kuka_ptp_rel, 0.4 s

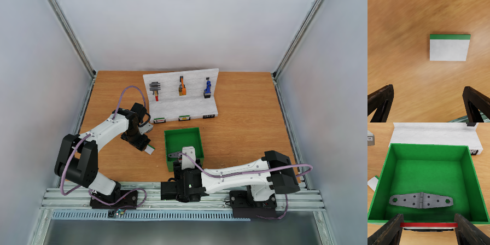R joints 94 92 68 -61 56 83, 124 -7 177, 82 9 -56, 12 -99 2, 55. L joints -20 88 56 -58 0 12, 234 219 72, 0 1 -100, -54 -84 0, 76. Camera -156 5 951, 50 0 -86, 0 -100 1

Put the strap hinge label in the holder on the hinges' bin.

R: PTP_REL {A1 -0.15, A2 -0.20, A3 -3.23, A4 4.06, A5 0.52, A6 0.43}
R: GRIP(14.5)
L: GRIP(75.9)
